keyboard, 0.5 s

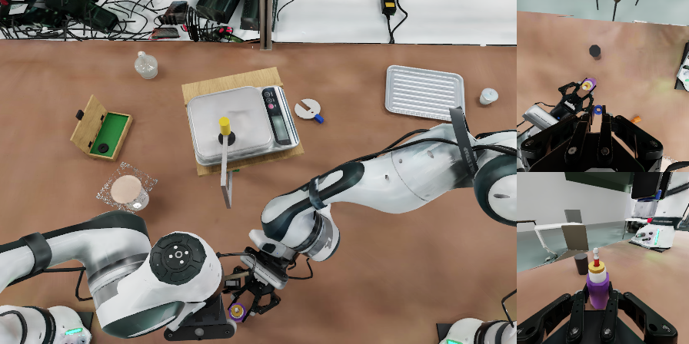R -58 975 65, -55 40 -73, -79 1 61, 41. L -108 823 97, 0 100 0, -100 0 -7, 19. Camera 1023, -1 91 42, 100 1 0

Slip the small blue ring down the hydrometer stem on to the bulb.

R> x41 L> d24 f18 s20 e1 x19
